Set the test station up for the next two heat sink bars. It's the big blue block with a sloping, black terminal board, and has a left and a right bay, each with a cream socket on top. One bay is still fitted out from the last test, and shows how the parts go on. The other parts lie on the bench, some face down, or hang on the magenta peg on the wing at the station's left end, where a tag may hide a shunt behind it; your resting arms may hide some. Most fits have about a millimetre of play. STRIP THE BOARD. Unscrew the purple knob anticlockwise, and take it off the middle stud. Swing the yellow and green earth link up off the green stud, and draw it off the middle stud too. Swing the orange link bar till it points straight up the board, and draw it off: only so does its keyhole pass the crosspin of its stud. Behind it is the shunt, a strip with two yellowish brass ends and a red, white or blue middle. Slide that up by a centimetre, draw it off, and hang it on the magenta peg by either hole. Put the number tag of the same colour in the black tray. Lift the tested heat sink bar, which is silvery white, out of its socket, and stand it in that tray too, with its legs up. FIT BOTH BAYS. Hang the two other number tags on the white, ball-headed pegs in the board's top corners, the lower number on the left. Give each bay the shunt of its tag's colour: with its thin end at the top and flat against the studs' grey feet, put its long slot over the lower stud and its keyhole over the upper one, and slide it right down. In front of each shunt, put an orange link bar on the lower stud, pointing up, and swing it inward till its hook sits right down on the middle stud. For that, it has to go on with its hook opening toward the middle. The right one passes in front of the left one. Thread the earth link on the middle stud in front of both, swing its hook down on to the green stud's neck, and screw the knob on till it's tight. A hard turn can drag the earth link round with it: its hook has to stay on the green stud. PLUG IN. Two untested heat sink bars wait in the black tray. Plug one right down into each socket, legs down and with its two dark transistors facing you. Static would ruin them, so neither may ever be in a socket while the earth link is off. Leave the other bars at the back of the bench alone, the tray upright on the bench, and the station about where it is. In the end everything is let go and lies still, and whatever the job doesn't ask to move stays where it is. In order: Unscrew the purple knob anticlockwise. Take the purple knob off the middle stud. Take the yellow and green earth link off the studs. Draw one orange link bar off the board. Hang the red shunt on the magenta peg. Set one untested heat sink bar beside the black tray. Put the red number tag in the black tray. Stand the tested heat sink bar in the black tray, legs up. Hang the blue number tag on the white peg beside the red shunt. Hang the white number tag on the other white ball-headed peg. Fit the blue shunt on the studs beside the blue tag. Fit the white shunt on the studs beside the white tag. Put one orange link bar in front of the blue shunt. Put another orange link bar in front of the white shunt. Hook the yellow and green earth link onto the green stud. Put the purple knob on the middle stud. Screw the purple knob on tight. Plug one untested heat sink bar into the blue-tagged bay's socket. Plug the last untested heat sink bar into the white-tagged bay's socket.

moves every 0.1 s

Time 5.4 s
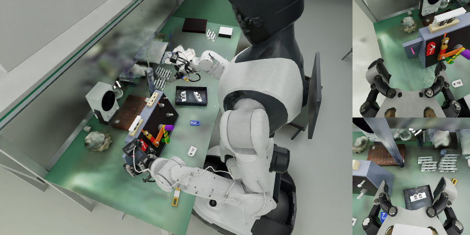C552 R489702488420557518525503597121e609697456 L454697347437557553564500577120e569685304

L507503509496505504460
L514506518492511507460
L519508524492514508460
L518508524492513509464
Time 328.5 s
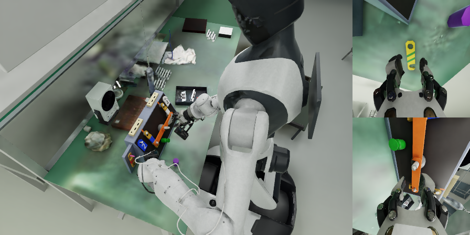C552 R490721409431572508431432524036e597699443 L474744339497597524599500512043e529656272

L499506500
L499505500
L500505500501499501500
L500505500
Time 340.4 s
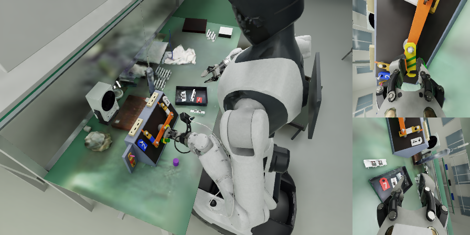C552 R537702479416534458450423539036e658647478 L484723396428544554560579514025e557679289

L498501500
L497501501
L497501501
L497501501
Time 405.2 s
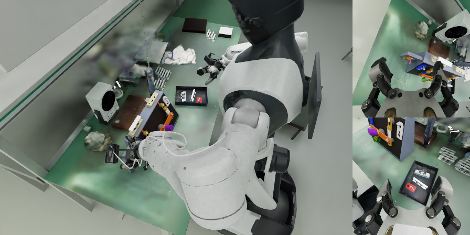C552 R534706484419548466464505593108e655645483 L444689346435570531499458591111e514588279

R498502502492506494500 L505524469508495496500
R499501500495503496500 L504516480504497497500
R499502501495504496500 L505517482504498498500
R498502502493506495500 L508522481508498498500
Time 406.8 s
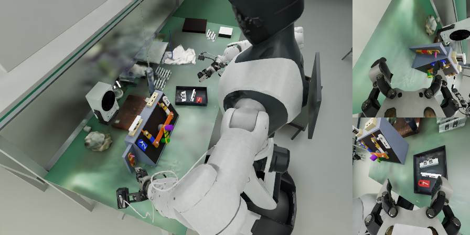C552 R531710486424559471508552585108e651643490 L453712327439566544488437577111e513598274

R496504501488511491500e495506503
R496505502489512491500e496507502
R495503501488512492500
R496503500489511493500
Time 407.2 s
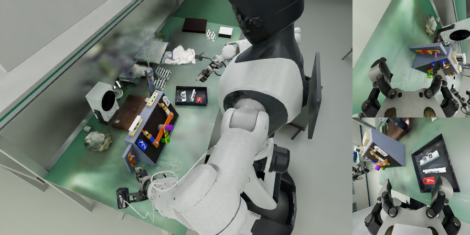C552 R530713487427563474530564571108e649644492 L453712327439566544488437577111e513598274

R497504501490510493500
R497503500493507495500
R497503501494507495500
R497504501491510493500
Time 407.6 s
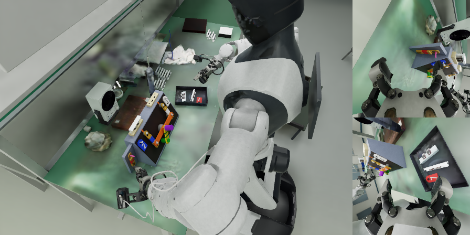C552 R529714487430566475542568560108e647645493 L453712327439566544488437577111e513598274

R497502501493508495500
R498500501498503499500
hold
hold
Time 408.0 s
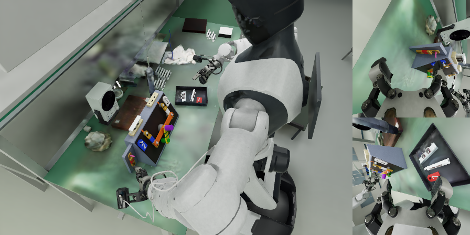C552 R529715487431568475549569553108e646645494 L453712327439566544488437577111e513598274

hold
R498503501496506496500
R496505501491511493500
R495505500490512492500
R495506502490513492500
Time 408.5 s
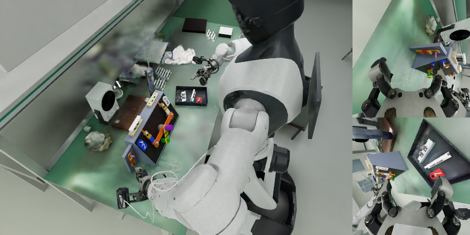C552 R528716487434571477561569538108e644646495 L453712327439566544488437577111e513598274

R495505502490514492500
R495505502491514492500
R495505501491513493500
R495505501491514493500e493514500
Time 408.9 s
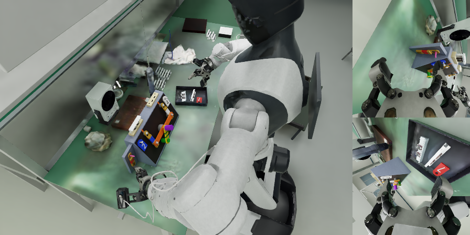C552 R526719488439576480576564511108e640649497 L453712327439566544488437577111e513598274

R495506502491515492500e492515499
R493505501491514493500
R493505501492514493500
R494505501492515493500
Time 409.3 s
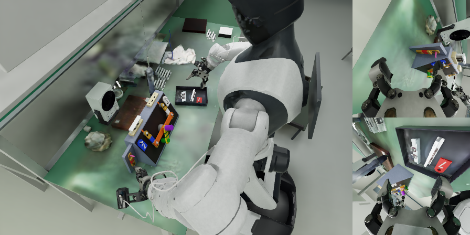C552 R525722489444581483583554486108e637656496 L453712327439566544488437577111e513598274

R493504500492516493500e489510502
R492505500492516494500e488505505
R495506502493515493500
R495507501493515493500
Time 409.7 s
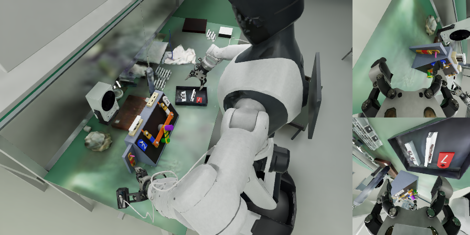C552 R523725489449585486582543463108e633661496 L453712327439566544488437577111e513598274

R493506500493515493500e486507505
R493506500493516493500e484498510
R495507502495516493500
R494507500494516493500
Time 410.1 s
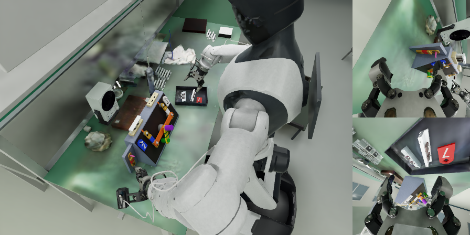C552 R521728489456589490573528438108e627664497 L453712327439566544488437577111e513598274

R493507499494516493500e484511500
R492506500495517494500e484511500
R494507500495517494500
R494507499495516494500
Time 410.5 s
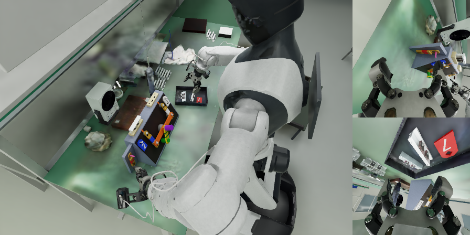C552 R519732489463593493557516419108e621670496 L453712327439566544488437577111e513598274

R493507500495516493500
R492507499496517493500
R492508499497518494500
R493508498496517494500e483505500
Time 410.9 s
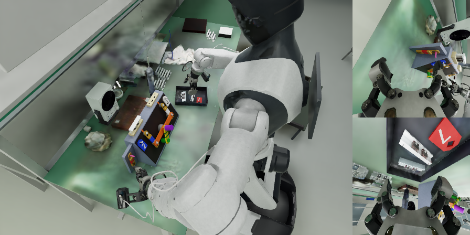C552 R517734489471596496538508408108e615676493 L453712327439566544488437577111e513598274

R494508499497516495500e484500504
R495506501499513495500
R496505499499510496500
R495504499499509497500e489498505
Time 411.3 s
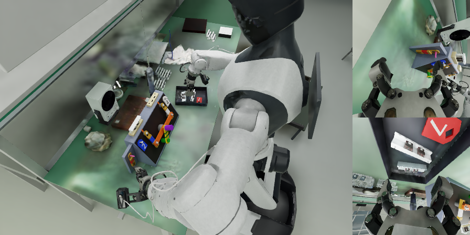C552 R515737489477597498519502402108e609678493 L453712327439566544488437577111e513598274

R496505500499510497500e489494508
R497505502500509497500
R497504500499508497500
R498502499499504498500
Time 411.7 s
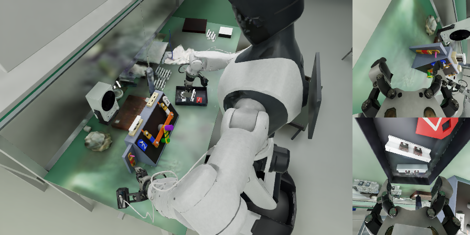C552 R514739489482598499505500400108e605677494 L453712327439566544488437577111e513598274

Re497495505
Re499494506
R500500502
hold
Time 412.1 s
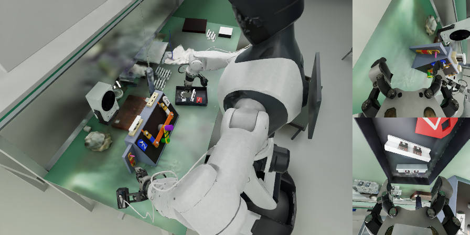C552 R513739489482598499505500400108e604676495 L453712327439566544488437577111e513598274

hold
R499503501500501501500
R498506501
R500508500500501502500
R499508499e503491508
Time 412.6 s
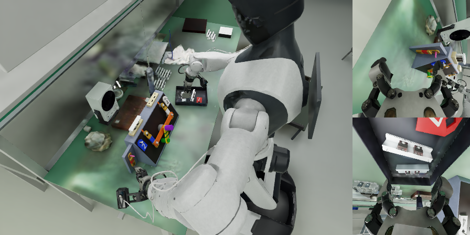C552 R512742488480598499504500400108e605676495 L453712327439566544488437577111e513598274

R501508500e500490509
R501507503
R501506501
R501506500
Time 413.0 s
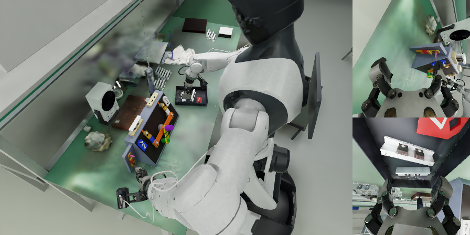C552 R513744489479598500503500400108e605674497 L453712327439566544488437577111e513598274

R500507499
R501507498e498495505
R501507499e499493506
R501507502
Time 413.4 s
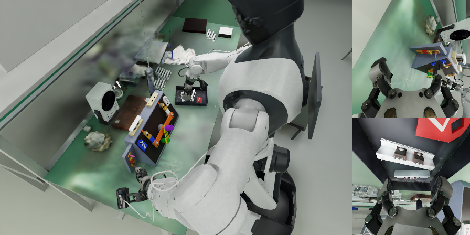C552 R513747489479598499504500400108e604673498 L453712327439566544488437577111e513598274

R500506501
R500506500
R500506499
R500507499
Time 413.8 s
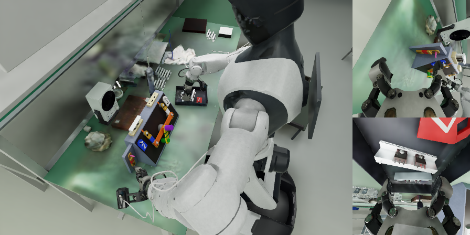C552 R512749489479598500503500400108e604673498 L453712327439566544488437577111e513598274

R501507499
R501506499e499497503
R501505499e499496504
R501503501
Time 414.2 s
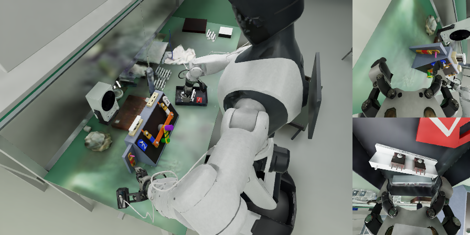C552 R513751489479598499504500400108e603673498 L453712327439566544488437577111e513598274

R500503501
hold
hold
hold
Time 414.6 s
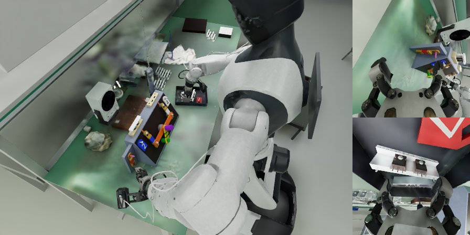C552 R513752489480598500503500400108e603673498 L453712327439566544488437577111e513598274

hold
R500500500500500500490
R500500501500500500490
R500500501500500500460
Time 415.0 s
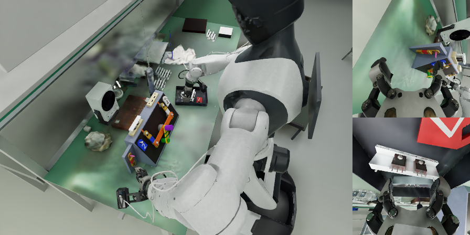C552 R513752489480598499503500400100e603673498 L453712327439566544488437577111e513598274

R500500501500500500460
R500500501500500500460
R500500500500500500460
R500500500500500500460
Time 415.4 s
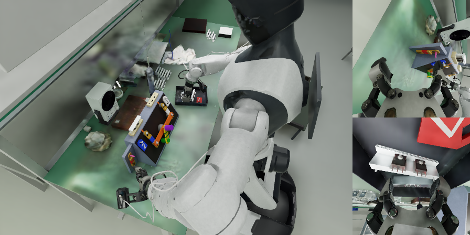C552 R513752489480598499504500400099e603673498 L453712327439566544488437577111e513598274

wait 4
R500497500
R500494500
R500486500
R500481500
R499475500
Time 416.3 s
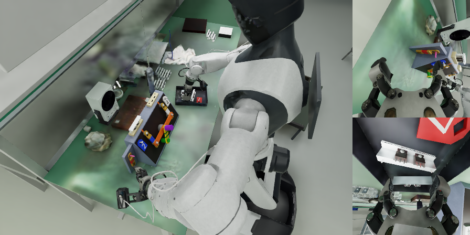C552 R513746489480598499504500400099e604671499 L453712327439566544488437577111e513598274

R499472500
R497477500504493503490
R497485500508486505490
R497488498509484505490e504486509
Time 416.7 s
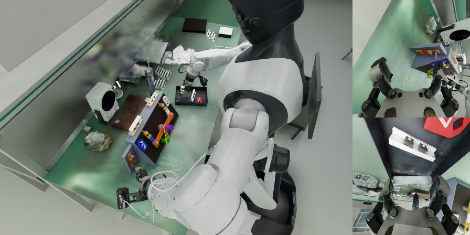C552 R512739489475597504516508402099e605668502 L453712327439566544488437577111e513598274

R496487496509484505490e502487509
R493482496510484505490
R491479495510484504490
R489476494510484504490
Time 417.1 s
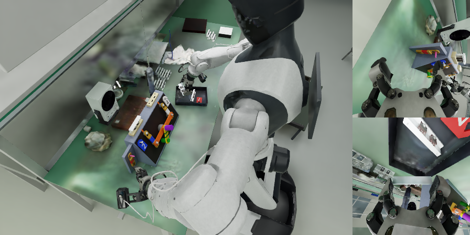C552 R509732488468594511537523410099e605664504 L453712327439566544488437577111e513598274

R488474494510484504490
R486472492510484504490
R484469492511485504490
R482466491511485504490
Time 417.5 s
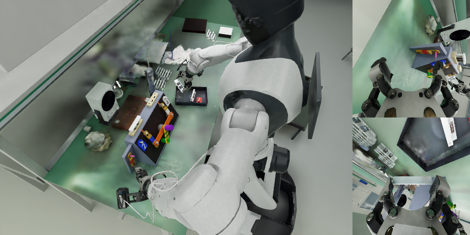C552 R503720485460590517555538425099e602662506 L453712327439566544488437577111e513598274

R481465489511485504490
R481466489511485503490
R482468488511485503490e482492504
R483473489511485504490e483490505
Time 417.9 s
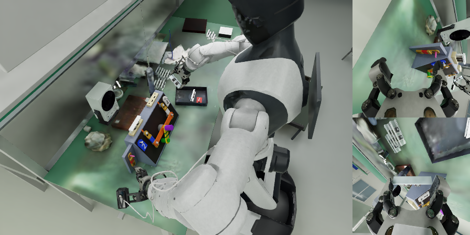C552 R496708481452585521567551446099e596661507 L453712327439566544488437577111e513598274

R484476490512485503490
R485479488512485502490
R485479487512485503490
R486480487513486503490
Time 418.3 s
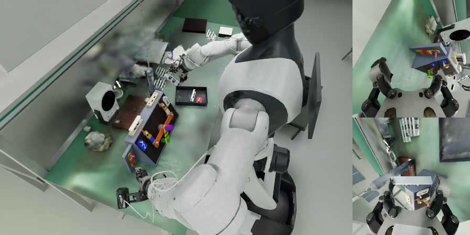C552 R490700477444579525574561472099e590659507 L453712327439566544488437577111e513598274

R486481486513486502490
R485482484512486502490e482490502
R485482485513486502490e481486503
R485483486514486502490
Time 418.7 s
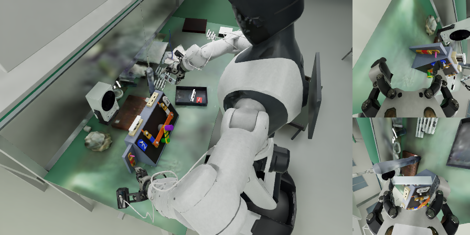C552 R485694473439574527576565496099e584656507 L453712327439566544488437577111e513598274

R485483485514486502490
R486485483514487502490
R485486483513487502490e479483500
R485488483514488502490e478479501
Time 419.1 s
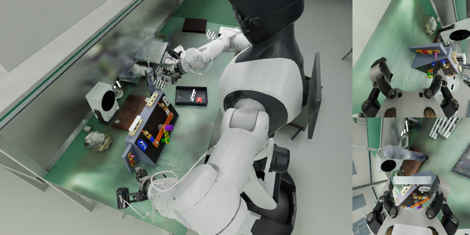C552 R478688466431566528572564526099e575653506 L453712327439566544488437577111e513598274

R485486486516488502490
R486488483515488502490
R486490482515488502490
R487493481515489501490e477479495
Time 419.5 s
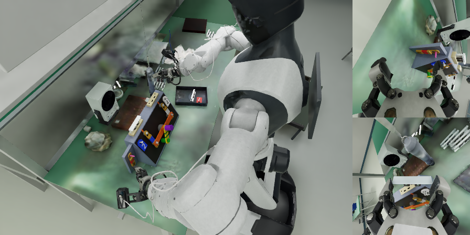C552 R473684459424558530564556552099e567648504 L453712327439566544488437577111e513598274

R488494481515489501490e476474495
R487493483517489502490
R488495483517490502490
R489499481516490501490
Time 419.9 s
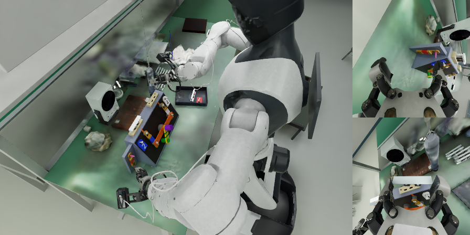C552 R468682452419550531554543573099e558641500 L453712327439566544488437577111e513598274

R489500482517491501490e474472486
R490502482518491502490
R491503482518491502490
R494506484517493501490e475477478
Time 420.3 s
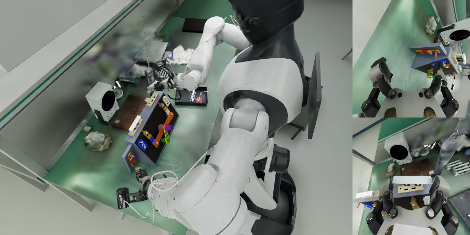C552 R464684445415541532544524587099e548633494 L453712327439566544488437577111e513598274

R495506487515494502490e478480478
R496505489512495502490
R498505492509497501490
R499505493507498500490e488488484
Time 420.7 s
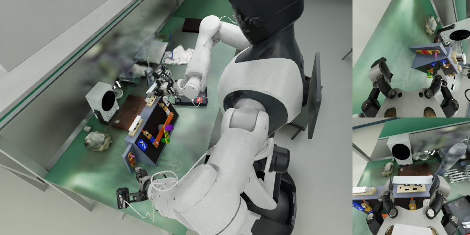C552 R463687441412535533538510592099e541628487 L453712327439566544488437577111e513598274

R500506494506498500490e487483483
R498502495507497502490
R499503495506498501490
R500504494506498500490e490488482
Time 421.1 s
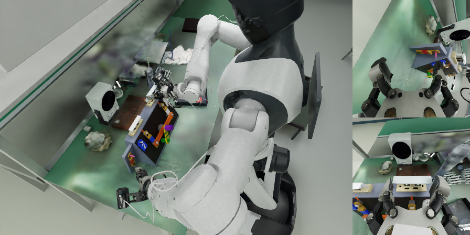C552 R463689439411532533536502593099e538625482 L453712327439566544488437577111e513598274

R500504495504498500490e490482481
R499499498
hold
hold
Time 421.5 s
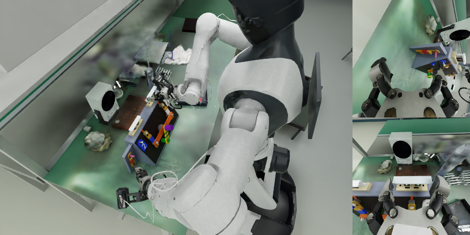C552 R463689439411531533535500594099e535620477 L453712327439566544488437577111e513598274

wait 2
R500501499
R500503499500500501490
R500504499e494490486
R500505499501500501490e493486481
R498501500
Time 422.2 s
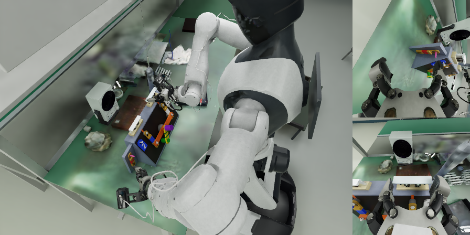C552 R463691438411530533535500594099e534617473 L453712327439566544488437577111e513598274

R499502501
R500503501e496489485
R500504499e494485480
hold
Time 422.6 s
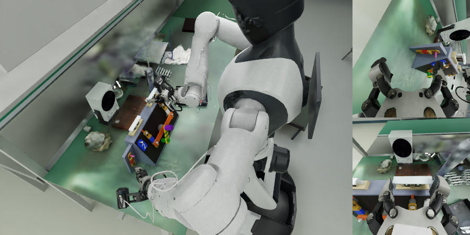C552 R463692438410530533535500594099e532614468 L453712327439566544488437577111e513598274

hold
hold
hold
R499500501
hold
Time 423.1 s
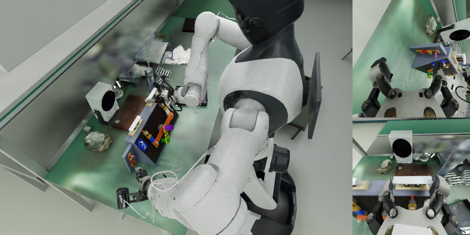C552 R463692438410530533535500594099e532613467 L453712327439566544488437577111e513598274

R499501500e498489486
R500502500e497487482
R499501500
R499502501
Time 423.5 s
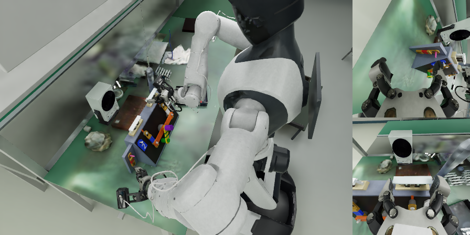C552 R462693438410529533535500594099e531611463 L453712327439566544488437577111e513598274

R500503500
R501504499e498497491
R501504500e498496489
R499502500
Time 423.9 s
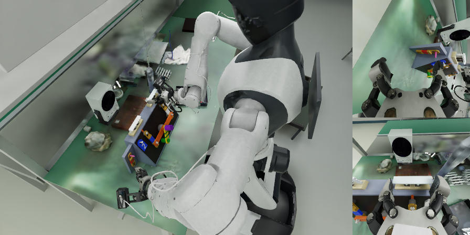C552 R462694438410529533535500594099e531610461 L453712327439566544488437577111e513598274

R500503500
R500503500
R500504500
R500503500
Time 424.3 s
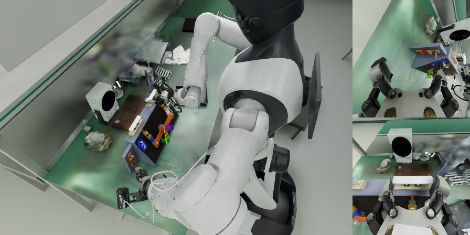C552 R462695438410529533535500594099e530610460 L453712327439566544488437577111e513598274

R501503500
R501502500e499498495
R500502500e499498495
R500500500
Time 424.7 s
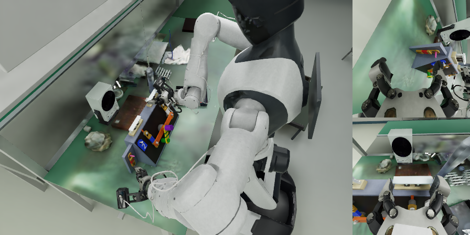C552 R462695438410529533534500594099e530610459 L453712327439566544488437577111e513598274

hold
hold
hold
hold
R500500500500500500514
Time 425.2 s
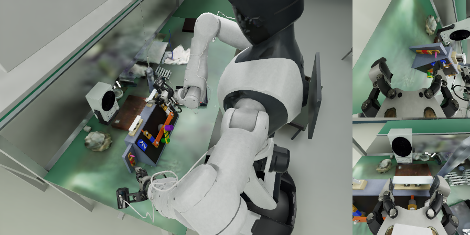C552 R462695438410529533534500594099e530610459 L453712327439566544488437577111e513598274

R500500500500500500513
R500500500500500500511
hold
hold
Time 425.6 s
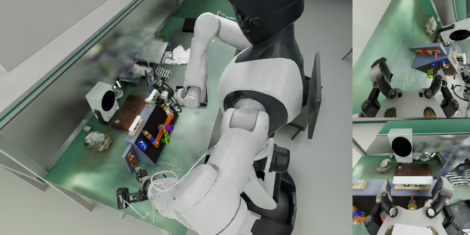C552 R462695438410529533535500594111e530609459 L453712327439566544488437577111e513598274

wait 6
R504495498
R508489497
R511483495
R513479495
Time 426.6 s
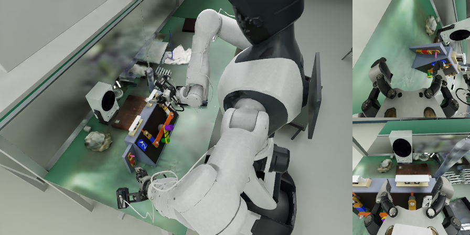C552 R466690437411530533535500594111e532605459 L453712327439566544488437577111e513598274

R517477498
R520475502e510470494
R521474503e512466489
R520473502
